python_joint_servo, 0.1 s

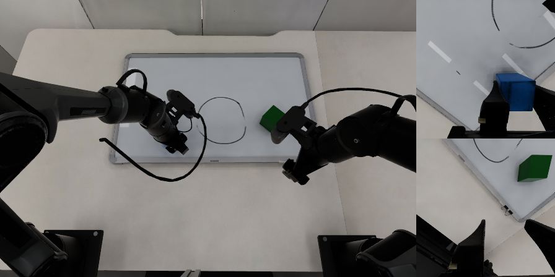R joints 23 76 -33 0 43 -20, 195 -194 110, 8 9 -99, 72 -69 -1, 79. L joints -34 109 -51 -3 25 13, 278 105 28, 12 -12 -99, -70 -72 0, 48. Camera 16 7 645, 40 1 -92, 1 -100 0
right.servo_j([0.410, 1.323, -0.583, 0.000, 0.752, -0.357])
right.gripper.move(0.079)
left.servo_j([-0.596, 1.910, -0.894, -0.049, 0.431, 0.228])
left.gripper.move(0.048)

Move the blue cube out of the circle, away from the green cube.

right.gripper.move(0.080)
left.servo_j([-0.599, 1.927, -0.891, -0.048, 0.409, 0.225])
left.gripper.move(0.080)
